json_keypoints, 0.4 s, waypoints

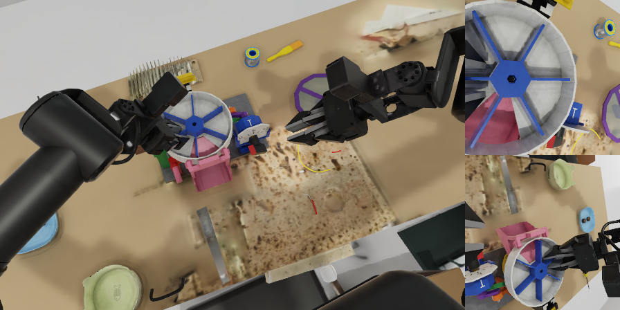R 356 -171 281, 24 68 -69, 95 -31 2, 17. L 497 36 157, 13 -48 -87, -97 -26 0, 26. Camera 167 39 822, 33 -14 -93, -38 -92 0
{"right": {"points": [327.4, -252.7, 363.9, 338.3, -165.3, 280.3, 373.5, -176.9, 281.0]}, "left": {"points": [481.1, 93.9, 260.9, 474.7, 30.0, 157.0, 519.0, 41.9, 157.0]}}

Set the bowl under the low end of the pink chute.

{"right": {"points": [327.5, -252.6, 364.2, 338.2, -165.2, 280.5, 374.0, -177.0, 281.2]}, "left": {"points": [469.2, 127.9, 307.9, 460.2, 66.0, 203.0, 505.0, 77.2, 202.7]}}
